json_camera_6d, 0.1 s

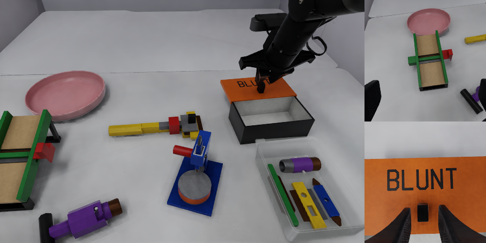R 201 -105 601, -6 41 91, 99 -11 11, 27. L -322 53 180, -2 -22 98, 100 9 4, 100. Camera 427, 0 -74 -67
{"right": {"position": [0.201, -0.105, 0.601], "rotation": [-0.149, -0.907, 0.393, 0.987, -0.112, 0.115], "gripper": 0.027}, "left": {"position": [-0.322, 0.053, 0.180], "rotation": [0.093, -0.973, -0.213, 0.995, 0.086, 0.040], "gripper": 0.100}}

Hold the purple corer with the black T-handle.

{"right": {"position": [0.200, -0.102, 0.598], "rotation": [-0.145, -0.904, 0.402, 0.988, -0.108, 0.115], "gripper": 0.028}, "left": {"position": [-0.322, 0.053, 0.180], "rotation": [0.092, -0.973, -0.213, 0.996, 0.086, 0.040], "gripper": 0.100}}
